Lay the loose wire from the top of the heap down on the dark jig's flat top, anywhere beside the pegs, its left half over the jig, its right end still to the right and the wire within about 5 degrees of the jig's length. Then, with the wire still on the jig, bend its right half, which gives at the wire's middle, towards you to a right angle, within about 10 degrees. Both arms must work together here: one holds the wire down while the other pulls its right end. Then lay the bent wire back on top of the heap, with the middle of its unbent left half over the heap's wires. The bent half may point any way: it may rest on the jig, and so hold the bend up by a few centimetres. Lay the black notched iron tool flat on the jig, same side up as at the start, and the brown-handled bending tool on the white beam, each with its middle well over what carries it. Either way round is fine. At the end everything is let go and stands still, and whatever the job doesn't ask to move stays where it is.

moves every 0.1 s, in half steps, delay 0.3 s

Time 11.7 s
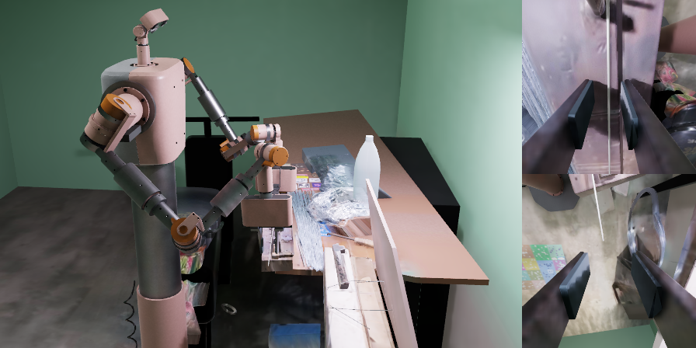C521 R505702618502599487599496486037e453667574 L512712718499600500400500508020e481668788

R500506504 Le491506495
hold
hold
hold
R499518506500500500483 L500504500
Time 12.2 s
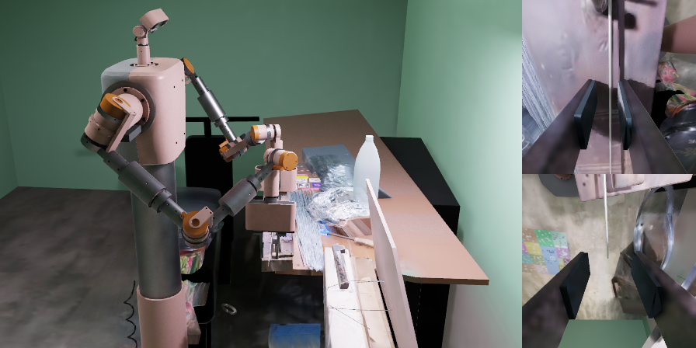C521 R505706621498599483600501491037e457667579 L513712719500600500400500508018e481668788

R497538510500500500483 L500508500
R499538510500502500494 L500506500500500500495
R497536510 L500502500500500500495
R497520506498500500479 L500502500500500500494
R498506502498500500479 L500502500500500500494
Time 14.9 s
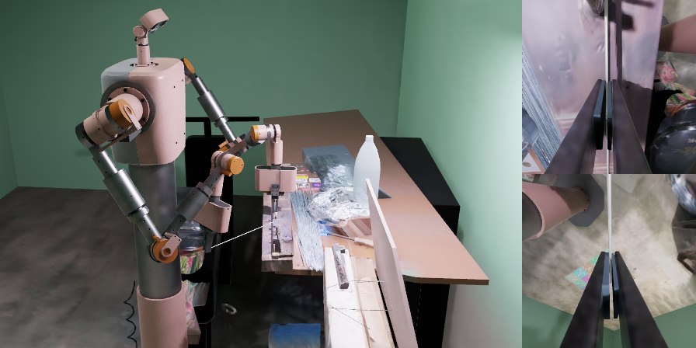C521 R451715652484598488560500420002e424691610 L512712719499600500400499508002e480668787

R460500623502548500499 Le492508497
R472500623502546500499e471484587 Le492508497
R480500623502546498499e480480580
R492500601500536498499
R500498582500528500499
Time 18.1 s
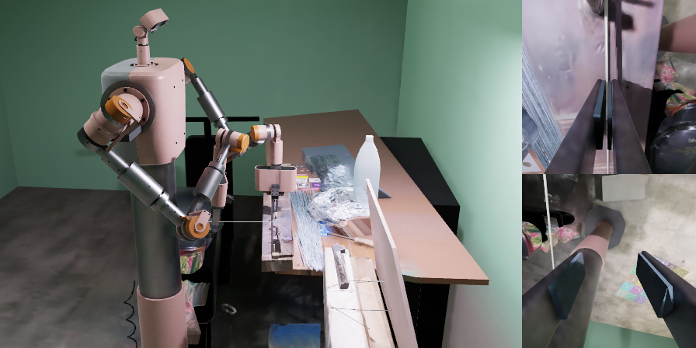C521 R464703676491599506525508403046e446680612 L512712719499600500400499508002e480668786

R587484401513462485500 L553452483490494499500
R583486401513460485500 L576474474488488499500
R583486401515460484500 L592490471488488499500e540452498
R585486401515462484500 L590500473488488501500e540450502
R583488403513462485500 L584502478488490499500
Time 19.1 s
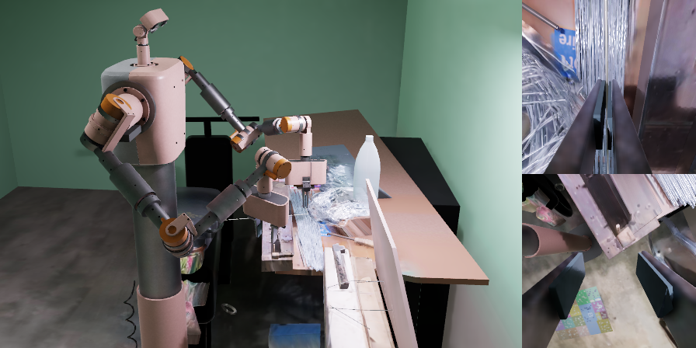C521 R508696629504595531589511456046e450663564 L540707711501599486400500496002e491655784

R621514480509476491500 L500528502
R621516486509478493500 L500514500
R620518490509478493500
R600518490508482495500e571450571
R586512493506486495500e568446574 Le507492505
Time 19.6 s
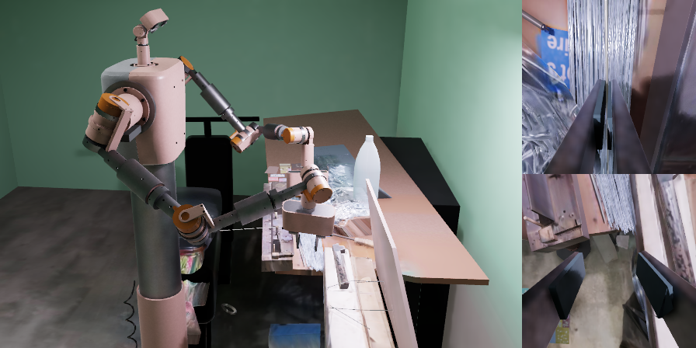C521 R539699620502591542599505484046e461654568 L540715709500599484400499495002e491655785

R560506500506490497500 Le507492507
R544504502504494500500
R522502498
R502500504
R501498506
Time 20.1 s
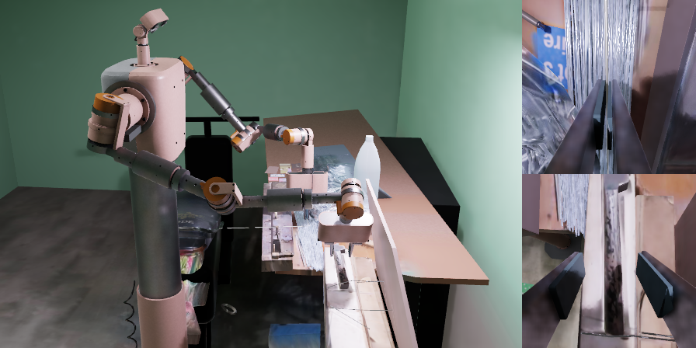C521 R560702617501589545600499499046e476643582 L540715710500599485400499496002e491655786

hold
hold
hold
hold
R495518513 L500498500500500500515
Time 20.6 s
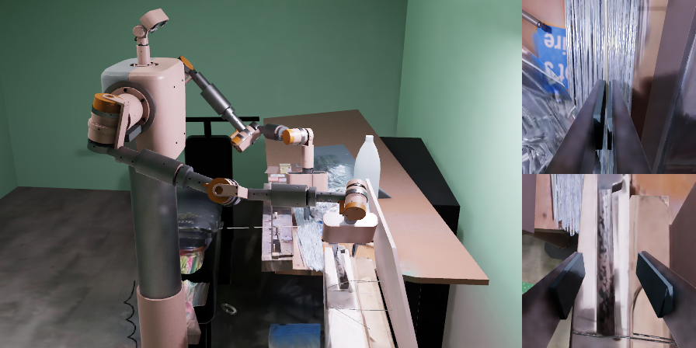C521 R560702618500588547600501498046e478641587 L540715710500599485400499496002e491655786

R491534527 L500500500500500500515
R491544531 L500500500500500500505
R491548531500498500500
R494540523 L498474500
R498532518 L494448501
R499522512 L490432519
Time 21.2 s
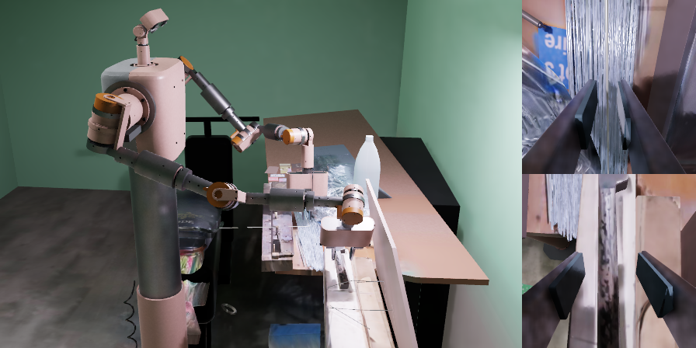C521 R559709624501588547600500499046e477645589 L540715709500599485400500496017e492654786

R499514508 L484430540
R500508504500500500460 L476446579
R500502500500500500460 L468462604
R500500500500500500474 L468472620
R500500500500500500477 L470474622
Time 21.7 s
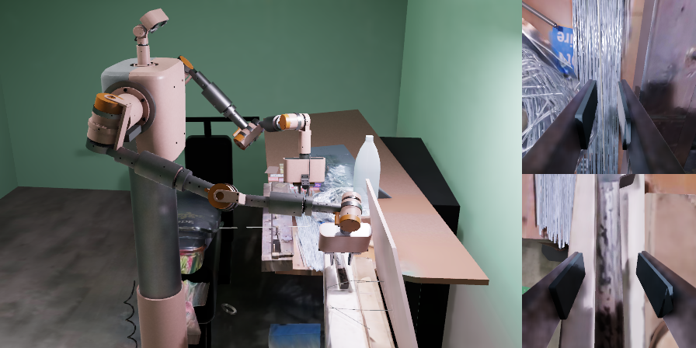C521 R559714627500588548600500499026e477646592 L536700717501599484400500496017e493654794

R500500500500500500477 L474478621504494500500
R500500500500500500477 L480482625506488501500
R498482502e499504508 L490488626508484501500
R498464504e497506506 L497492627510480501500
R489454509 L498496625510478501500
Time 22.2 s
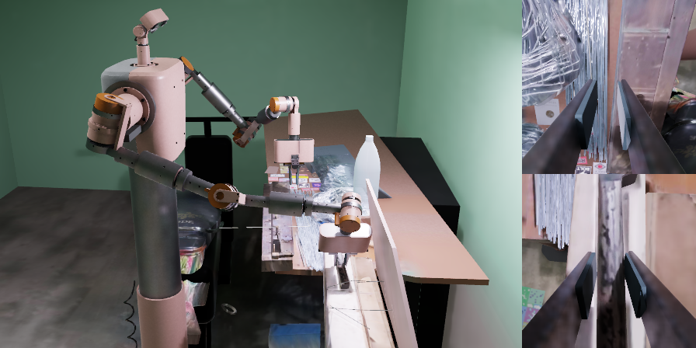C521 R559714627500588548600500499024e476647592 L529694749501599487400499492017e488657818

R481448516 L500498623510478501500e468502563
R474452517 L501498606510480503500e473500551
R468456517 L501498588508484501500
R473466515 L500498564506488501500
R481474512 L499500546504492502500
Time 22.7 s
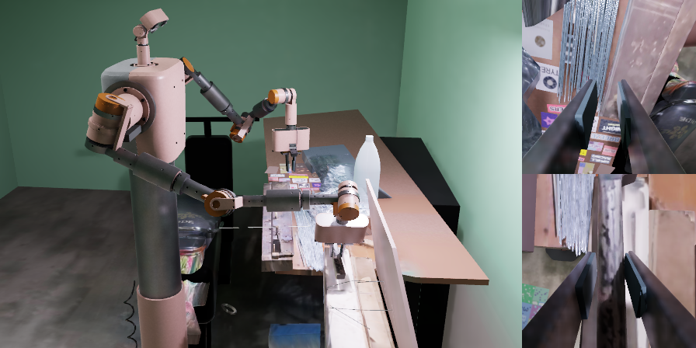C521 R554705630499589546600501499024e474650592 L528693780500600497404499473017e482657836

R491488507e495510511 L500500522
R498496502e497506512 L501500508
hold
R500496504
hold
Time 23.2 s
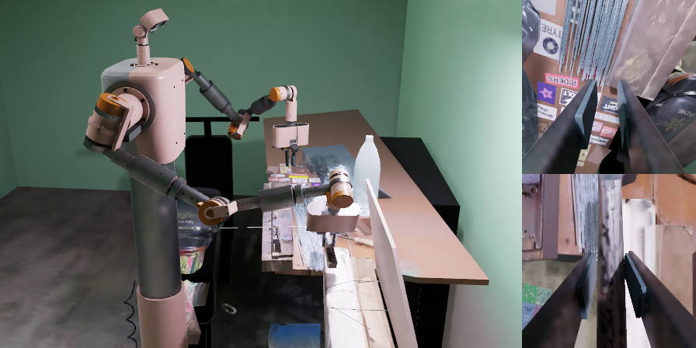C521 R550700631499589546600501499024e471655592 L529692790500600499405500467017e479656842

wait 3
R491496527
R481494552
R469492588
R461490610500496500490
R458490621500494498490
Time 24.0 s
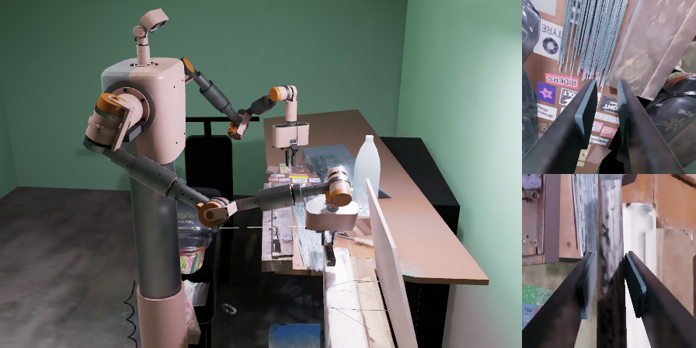C521 R548699636500589546600501499024e470657596 L529692790500600499405500467017e479656842

R456490625
R456490625
R456490623500496500490
R458496623
R458498627500496500490
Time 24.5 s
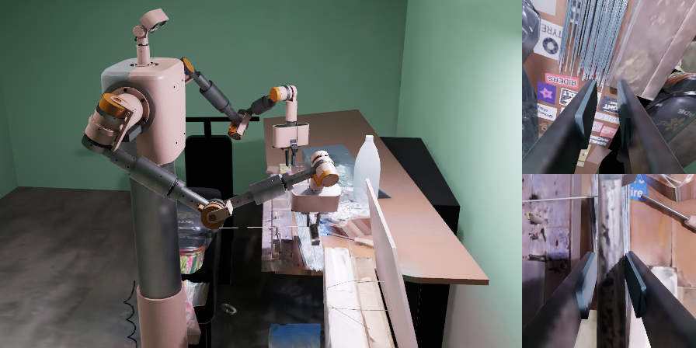C521 R538697666499589546600501500024e467662610 L529692790500600499405500467017e479656842

R459502629
R462504626502496500490
R462508624e495490555
R462510626e499484552
R467514608498496498490
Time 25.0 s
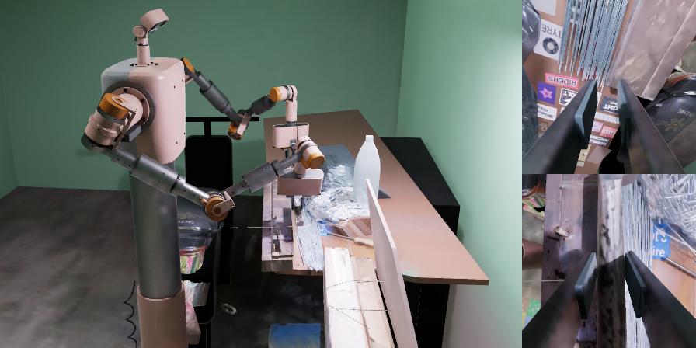C521 R528696698498589546600501503024e464663627 L529692790500600499405500467017e479656842

R471514593
R481532568
R489552547
R494554525
R497546512
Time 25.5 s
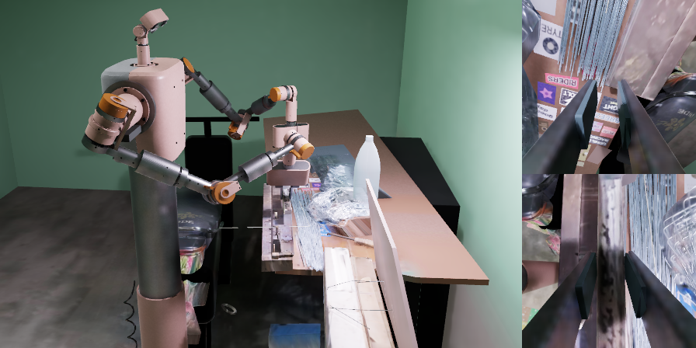C521 R520700725497588547600501504024e464660636 L529692790500600499405500467017e479656842

R498528504
R500516500
R502510500
R500512500
R500508498
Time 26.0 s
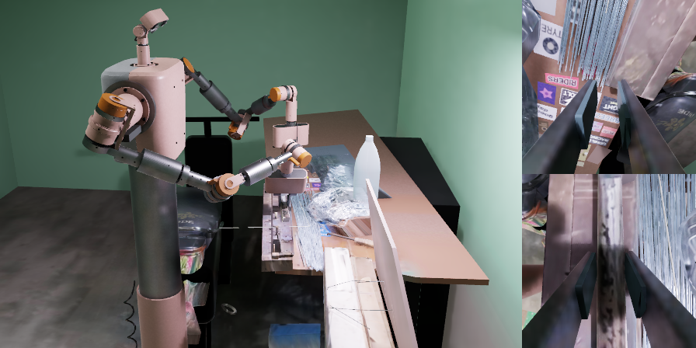C521 R520709729498589546600501503024e466659636 L529692790500600499405500467017e479656842

R500504498
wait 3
R502502500500498500517
R500502500500498500517
R500500500500500500510
hold
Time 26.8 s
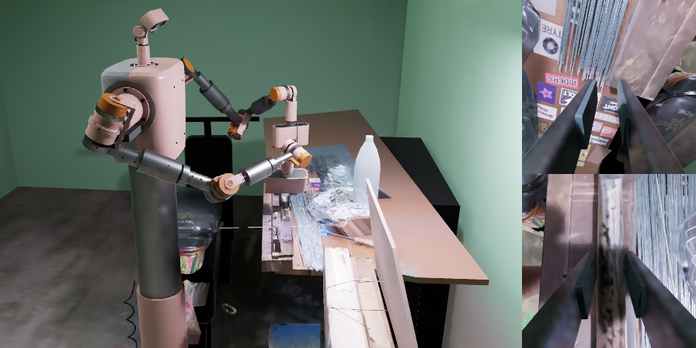C521 R520709729498588547600500504030e466659635 L529692790500600499405500467017e479656842

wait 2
R501476486
R501454474
R520448454502516502500
R538450436506532501500
R556460416510546501500
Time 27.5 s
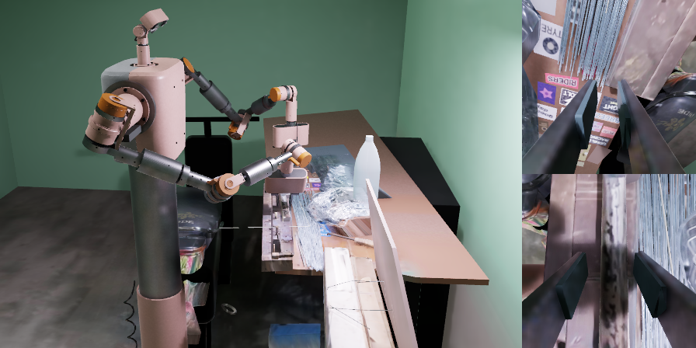C521 R519706727497589546600501505041e466659632 L529692790500600499405500467017e479656842

R567468407510556503500
R571472402511560505500
R571474402513562505500
R570484415512562503500
R565492429510560503500
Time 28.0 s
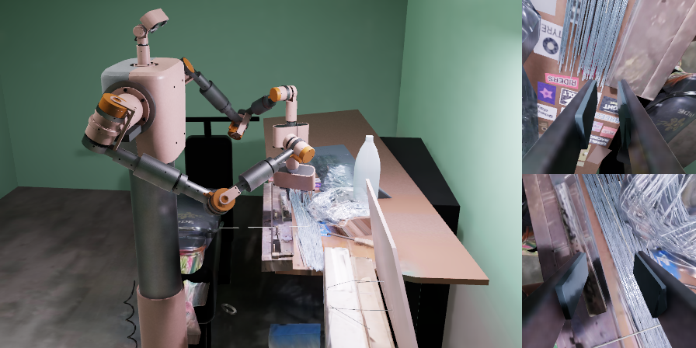C521 R533695706516585550592506461041e466664619 L529692790500600499405500467017e479656842

R562502440511560505500e490512479
R559508446511560505500e491510487
R556514454510558503500
R556520460511560505500
R557524464511560505500
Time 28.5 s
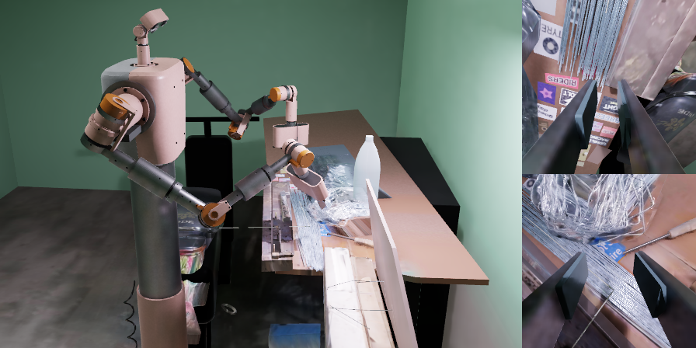C521 R551693688540581543554517418041e462668613 L529692790500600499405500467017e479656842

R557524466511560505500
R561532470511558505500
R568538475511556505500e521476532
R565546487506544503500e529466531
R564546498502532502500
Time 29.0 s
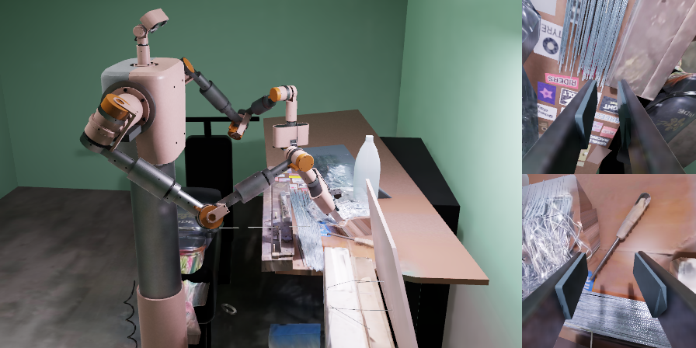C521 R566700677556580523499528404041e461668618 L529692790500600499405500467017e479656842

R549540503502522502500
R532530501502514502500
R516512502502506502500
R504504502
hold
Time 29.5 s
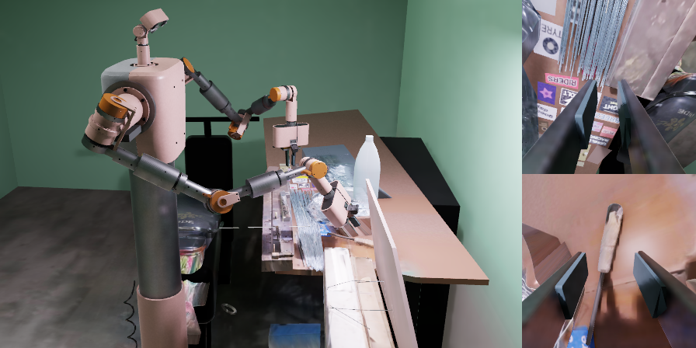C521 R581711675559580510471533410041e466662625 L529692790500600499405500467017e479656842

hold
hold
R503522512
R504544524500498500500
R512546521
R519540512
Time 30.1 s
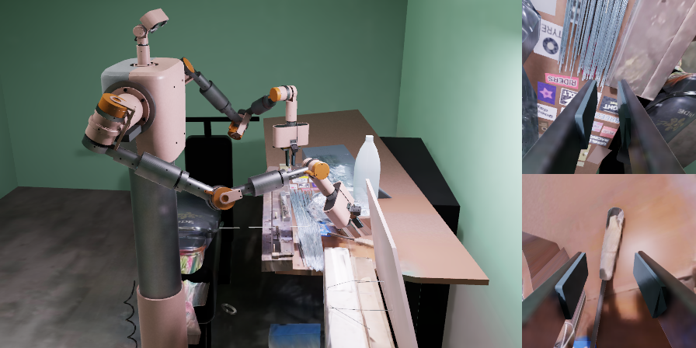C521 R582712676559580510470533410041e467660627 L529692790500600499405500467017e479656842

R517522504
R508514503
R506510501
R506504501
R504502500500500500460
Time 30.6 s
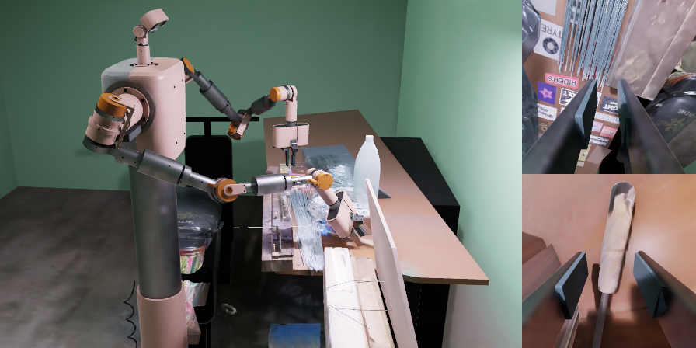C521 R585721679558581510471533410041e469656632 L529692790500600499405500467017e479656842

R500502500500500500460
R498500502500498500479
R500500500500500500480
R500502500500500500480
R500500500500500500480
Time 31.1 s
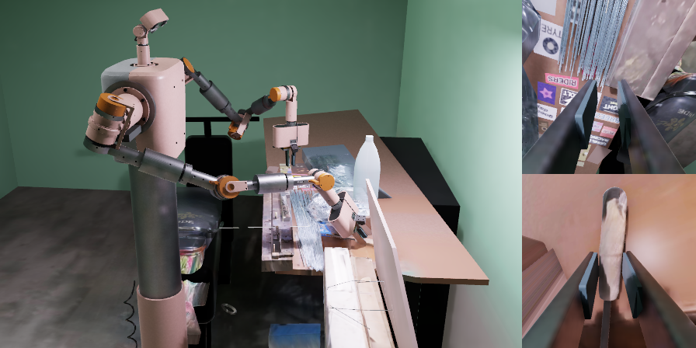C521 R586721679559580510471533410021e470655632 L529692790500600499405500467017e479656842

R496480500
R494462501
R488452499
R480446496
R471450493
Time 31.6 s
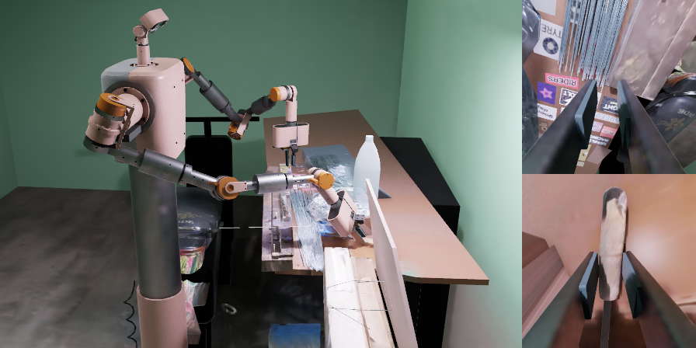C521 R585720680558581511471533410021e469656632 L529692790500600499405500467017e479656842

R467452489
R471464489e495518468
R481472494e499508472
R492486497
R498496498
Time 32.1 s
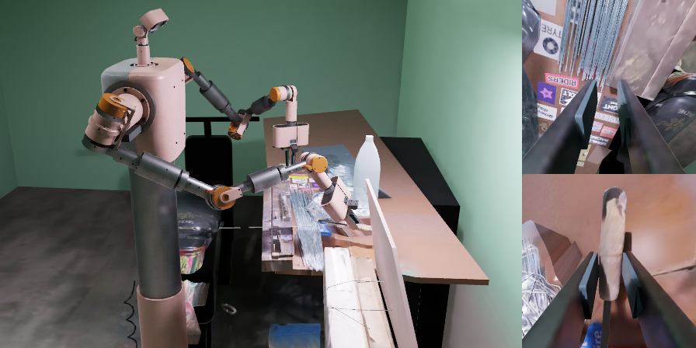C521 R578706678558581511471533410021e467660627 L529692790500600499405500467017e479656842

hold
hold
hold
hold
R494498480500512500490
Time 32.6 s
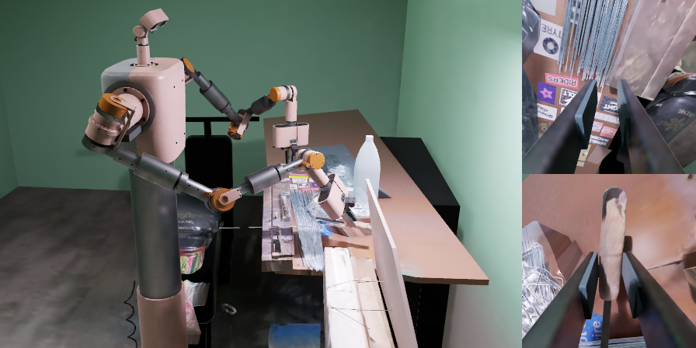C521 R576704678558581510471532410021e466662624 L529692790500600499405500467017e479656842

R486498459500526500490
R475496432498540498490
R467496413498552500490
R466496403498556500490
R464494403498558500490
R464494403498558500490
R464494403500558500490e505496487
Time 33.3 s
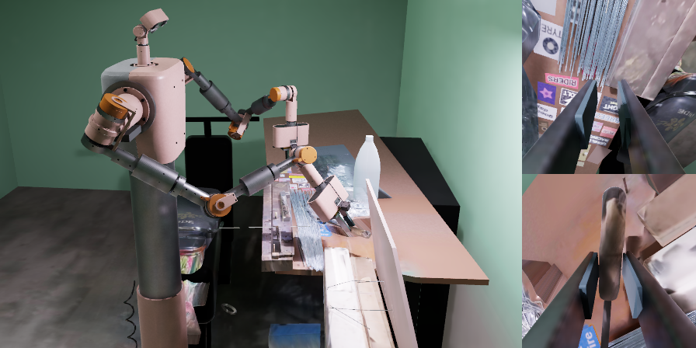C521 R570703660558580487438533429021e464665622 L529692790500600499405500467017e479656842

R464494403498558500490e511492485
R464496405498556500490
R472500418498548500490
R477508428500540502490
R488530443500524502490
